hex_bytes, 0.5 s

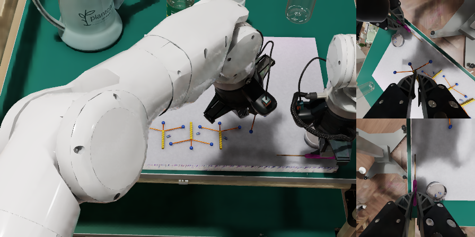R 270 816 479, -1 100 -1, 2 1 100, 8. L 133 766 544, 27 95 17, -72 32 -61, 5. Camera 870, 1 83 56, 100 -1 0

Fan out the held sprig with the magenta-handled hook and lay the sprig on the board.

8067FA8E5800800800FFF8587B98548057D6915FFF
